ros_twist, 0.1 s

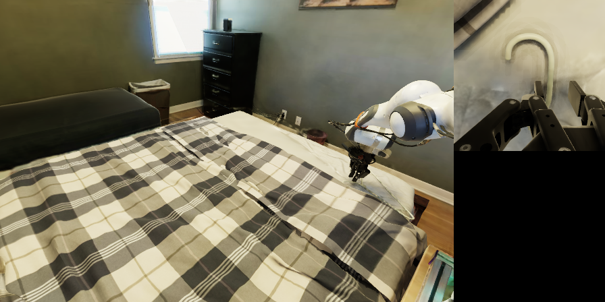R 454 -552 45, 6 8 -99, 77 -64 0, 33. Camera 189 540 721, 65 -56 -52, -63 -77 4

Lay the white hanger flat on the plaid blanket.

twist: {linear: {x: 0.003, y: 0.006, z: -0.065}, angular: {x: 0.00, y: 0.00, z: 0.00}}
gripper: {position: 0.033}
